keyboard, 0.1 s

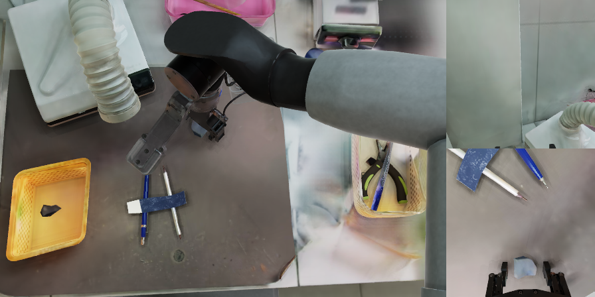R 9 843 276, 0 100 0, -76 0 64, 51. L -366 617 291, 19 29 94, 98 0 -20, 71. Camera 856, 6 96 26, 100 -6 0

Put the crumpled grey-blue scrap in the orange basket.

R> x3
